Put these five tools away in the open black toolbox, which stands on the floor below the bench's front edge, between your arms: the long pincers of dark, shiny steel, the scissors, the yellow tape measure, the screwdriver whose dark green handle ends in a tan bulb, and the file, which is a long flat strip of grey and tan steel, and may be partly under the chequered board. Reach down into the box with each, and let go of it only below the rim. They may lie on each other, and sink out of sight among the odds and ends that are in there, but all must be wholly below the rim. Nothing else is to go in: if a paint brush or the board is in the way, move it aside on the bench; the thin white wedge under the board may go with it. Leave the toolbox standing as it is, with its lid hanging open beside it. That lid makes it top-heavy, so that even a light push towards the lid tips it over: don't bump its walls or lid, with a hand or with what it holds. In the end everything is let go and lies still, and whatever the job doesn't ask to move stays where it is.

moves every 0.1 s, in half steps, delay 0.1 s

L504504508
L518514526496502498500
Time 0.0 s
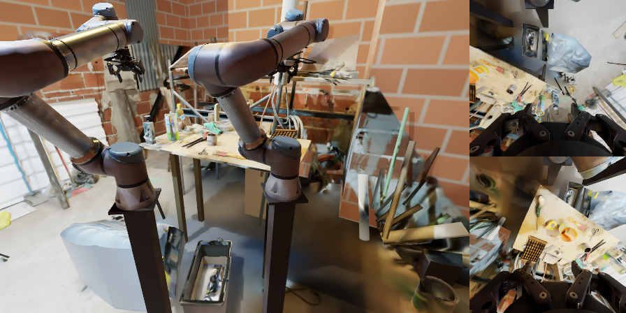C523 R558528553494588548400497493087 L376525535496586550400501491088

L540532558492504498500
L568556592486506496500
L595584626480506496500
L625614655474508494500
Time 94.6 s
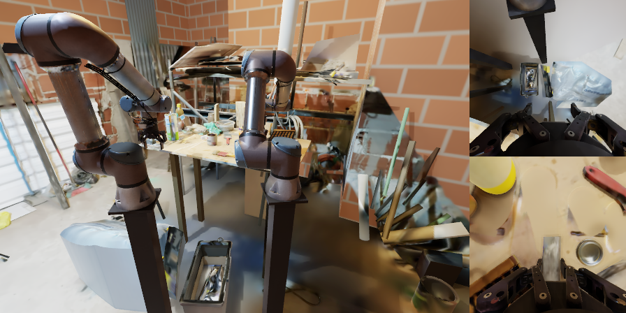C523 R543632625500600500443500582043 L390613536500600500400500510087

R466500476
R470500478
R472500480
R474500480
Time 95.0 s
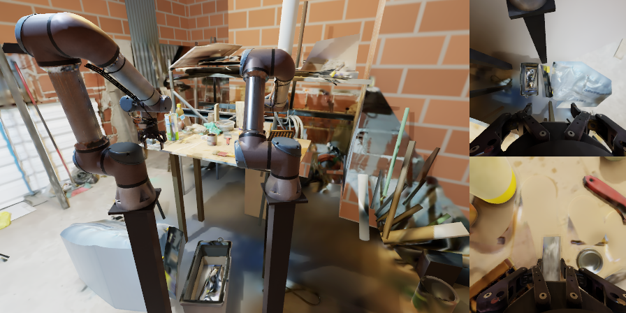C523 R539632623500600500443500582043 L390613536500600500400500510087

R474500480
R476500482
R478500484
R480500486
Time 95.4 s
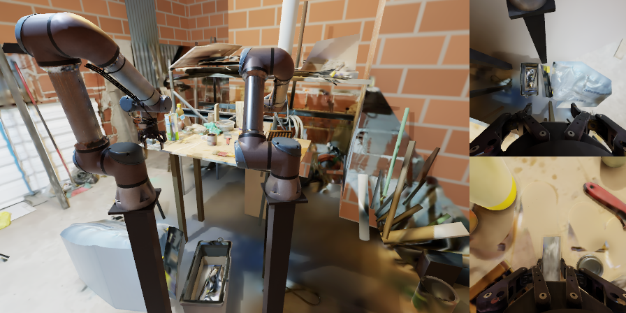C523 R536632620500600500443500582043 L390613536500600500400500510087

R482500488
R484500488
R484500490
R486500490
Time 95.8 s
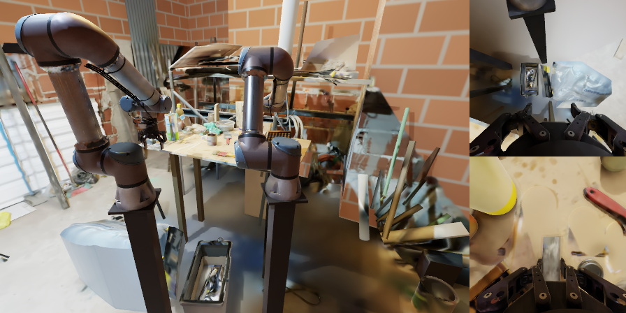C523 R534632619500600500443500582043 L390613536500600500400500510087

R488500490
R488500492
R490500492
R490500494
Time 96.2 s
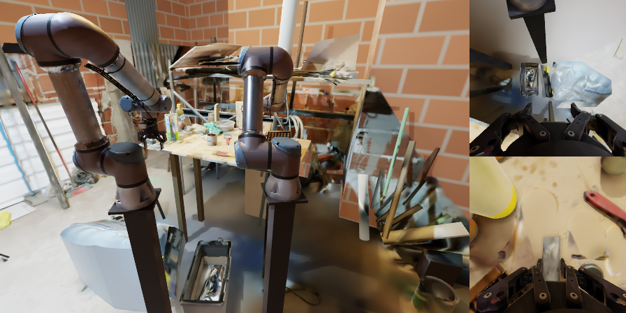C523 R533632618500600500443500582043 L390613536500600500400500510087

R492500494
R492500494
R492500494
R492500494
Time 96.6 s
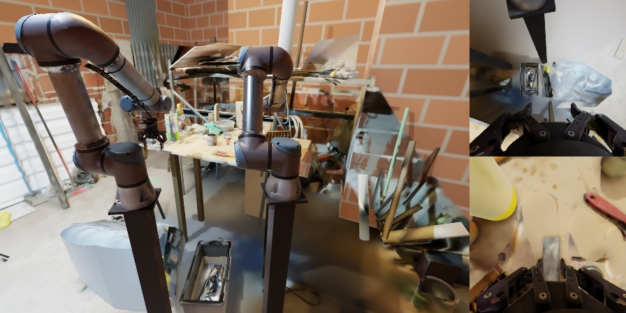C523 R532632617500600500443500582043 L390613536500600500400500510087

R492500494
R492500494
R492500494
R492500494
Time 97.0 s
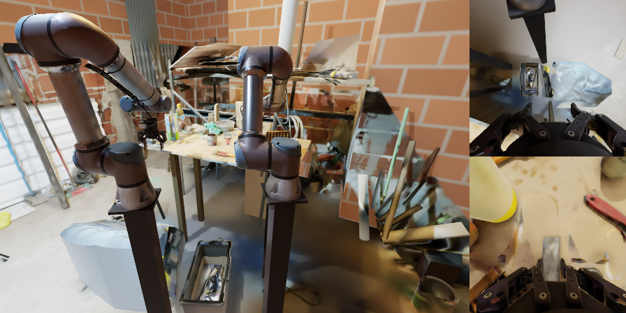C523 R531632617500600500443500582043 L390613536500600500400500510087

R492500494
R494500496
R496500498
hold
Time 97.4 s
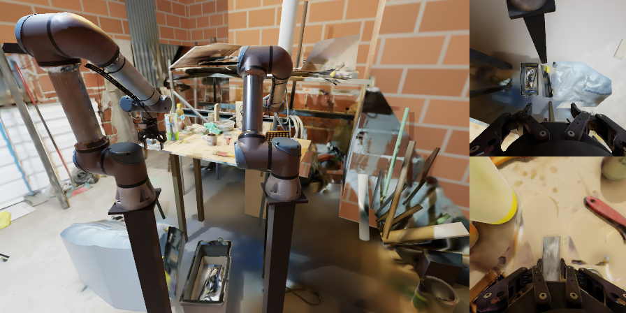C523 R531632616500600500443500582043 L390613536500600500400500510087

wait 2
R488500494
R478500488
R468500484500502500490
R462500480
R460500480
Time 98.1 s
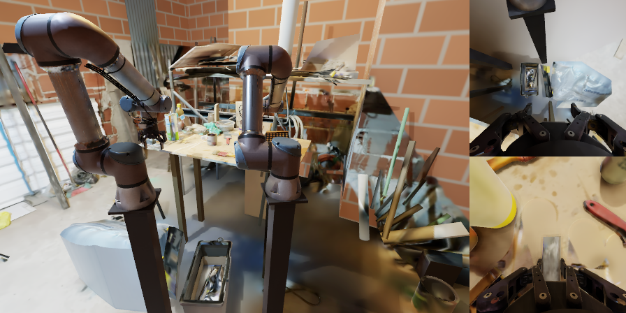C523 R528632615500600500443500582043 L390613536500600500400500510087

R462500480500504500490
R464500482
R474500486
R476500488
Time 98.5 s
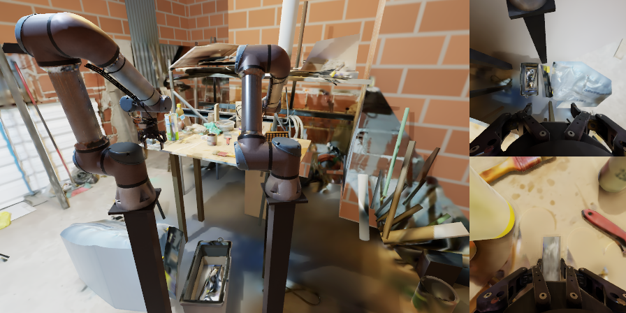C523 R523632612500600500444500583043 L390613536500600500400500510087

R478500488
R478500490
R478500490
R480500490498502500490
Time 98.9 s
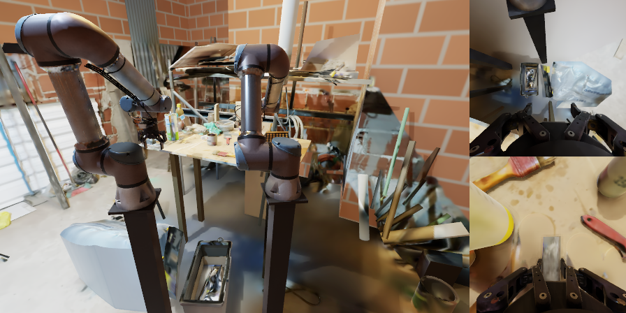C523 R521632611500600500445500583043 L390613536500600500400500510087

R480500490
R482500492
R484500492
R486500492
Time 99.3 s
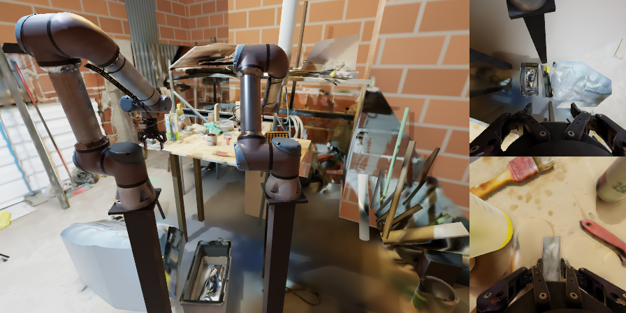C523 R518632610500600499445500584043 L390613536500600500400500510087

R488500494
R488500494
R490500494
R490500496
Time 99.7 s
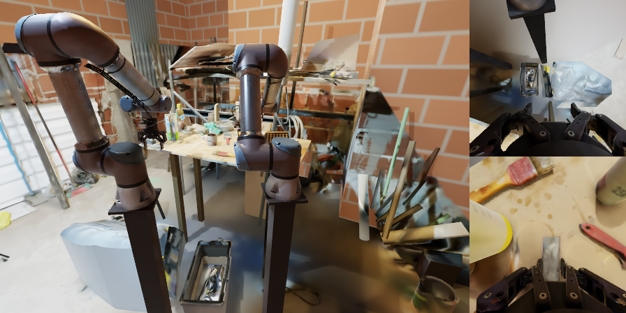C523 R517632609500600499445501584043 L390613536500600500400500510087

R492500496
R492500496
R494500496
R494500496500502500490
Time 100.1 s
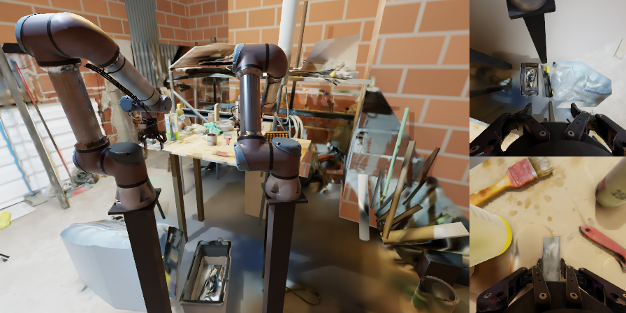C523 R515632608500600499446501584043 L390613536500600500400500510087

R494500496
R492500496
R492500496
R492500498
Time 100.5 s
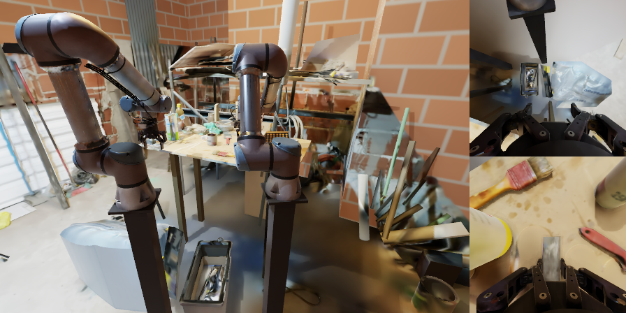C523 R515632608500600499446501584043 L390613536500600500400500510087

R494500498
R494500498
R496500498
hold
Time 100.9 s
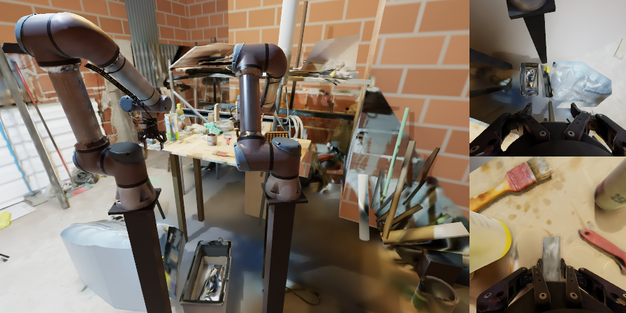C523 R514632607500600499446501584043 L390613536500600500400500510087

hold
hold
hold
R500500500500500500519
R500500500500500500519
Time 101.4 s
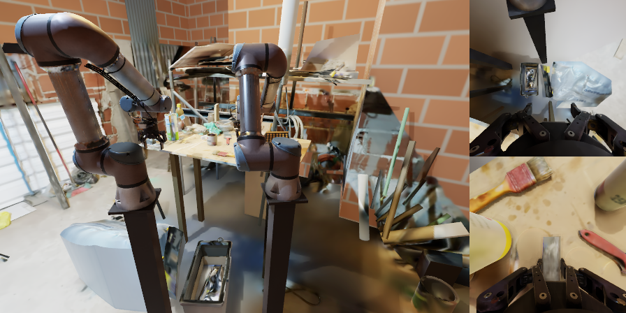C523 R514632607500600499446501584043 L390613536500600500400500510087

R500500500500500500519
R500500500500500500519
R500500500500500500516
hold
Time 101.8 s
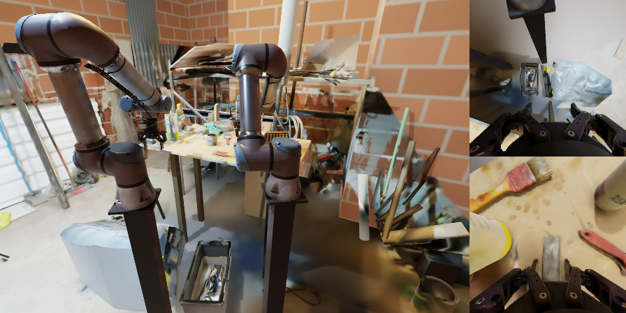C523 R514632607500600499446501584062 L390613536500600500400500510087

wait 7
R510500506
R520500514
R530500520
R540500524
R542504526
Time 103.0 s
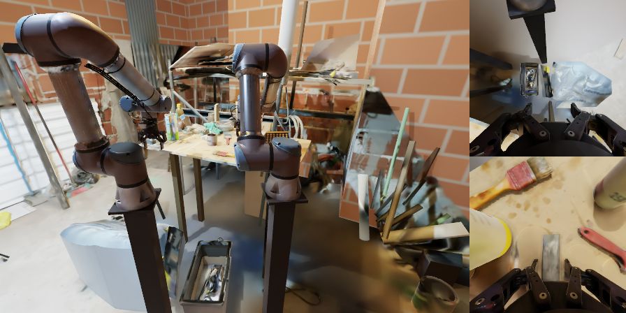C523 R516632609500600500446500584062 L390613536500600500400500510087

R544504526
R544504526
R536504522
R536504522
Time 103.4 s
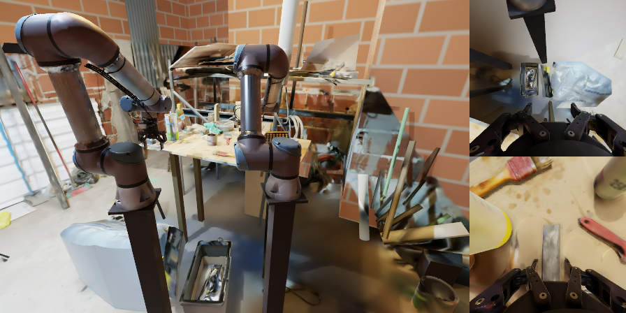C523 R521632612500600500446500584062 L390613536500600500400500510087

R536504522
R540504524
R542502524
R544502526
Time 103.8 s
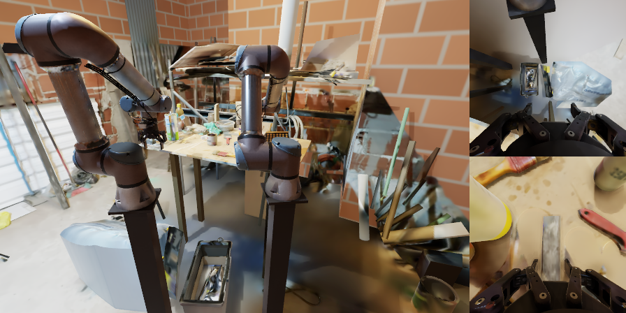C523 R525632614500600500446500584062 L390613536500600500400500510087

R544502526
R544504526
R536504522
R526504516
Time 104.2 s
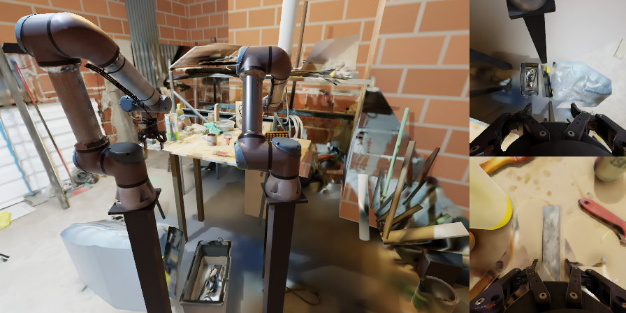C523 R530632618500600500446500584062 L390613536500600500400500510087

R518504510
R510504504
R506504502
R504504500
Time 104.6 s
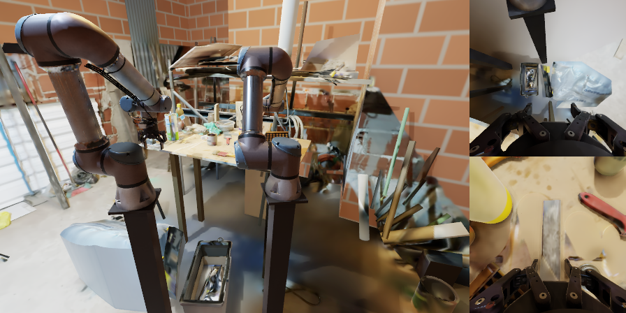C523 R532632619500600499446500584062 L390613536500600500400500510087

hold
R500502500500500500460
R500502500500500500460
R498500500500500500460
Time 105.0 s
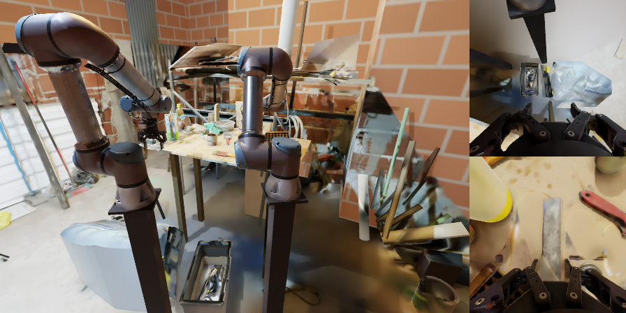C523 R532633619500600499446501584055 L390613536500600500400500510087

hold
R498500498500500500460
R498500498500500500460
R498500498500500500460
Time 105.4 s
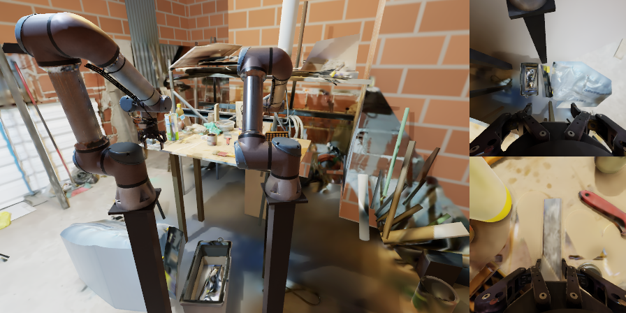C523 R532633619500600499446500584047 L390613536500600500400500510087

R498500498500500500460
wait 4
R488500492
R478500484
R468500478
R460500472
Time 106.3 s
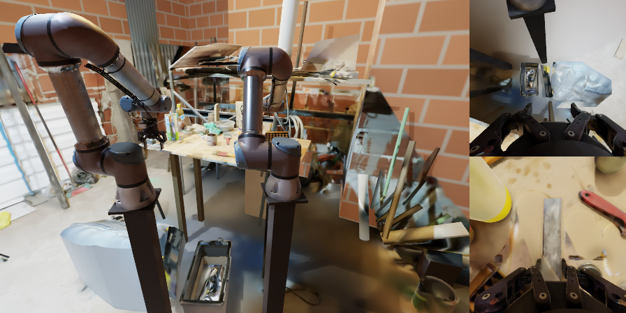C523 R531633619500600500446500584047 L390613536500600500400500510087

R500500500
hold
R506498504
R510496506
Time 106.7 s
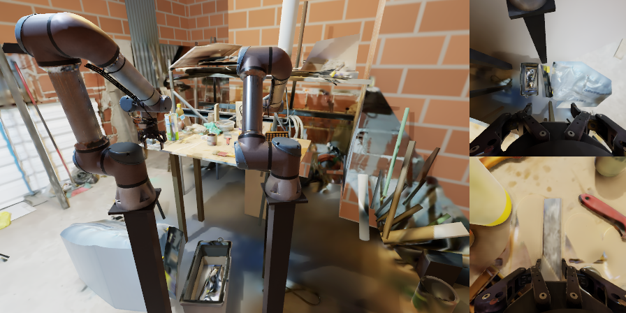C523 R530633618500600500446500584047 L390613536500600500400500510087

R510496506
R508496506
R502498504
hold
